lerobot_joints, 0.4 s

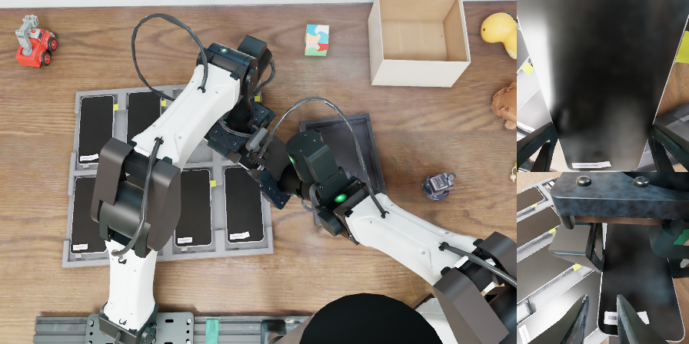R joints 37 88 41 9 -16 -9, 296 32 111, 43 67 -61, 82 -57 -5, 25. L joints -27 124 104 -74 8 -78, 352 51 89, -11 -10 -99, 79 -61 -2, 76. Camera 18 15 885, 33 1 -94, 0 -100 -2
{"right_j1.pos": 37.5, "right_j2.pos": 88.1, "right_j3.pos": 40.7, "right_j4.pos": 8.7, "right_j5.pos": -16.3, "right_j6.pos": -8.8, "right_grip.pos": 28, "left_j1.pos": -27.0, "left_j2.pos": 123.6, "left_j3.pos": 104.0, "left_j4.pos": -73.5, "left_j5.pos": 8.4, "left_j6.pos": -77.8, "left_grip.pos": 83}

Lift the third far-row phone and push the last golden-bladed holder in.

{"right_j1.pos": 36.9, "right_j2.pos": 84.7, "right_j3.pos": 35.8, "right_j4.pos": 7.7, "right_j5.pos": -14.4, "right_j6.pos": -9.3, "right_grip.pos": 28, "left_j1.pos": -26.6, "left_j2.pos": 123.6, "left_j3.pos": 104.1, "left_j4.pos": -74.0, "left_j5.pos": 6.2, "left_j6.pos": -77.5, "left_grip.pos": 66}
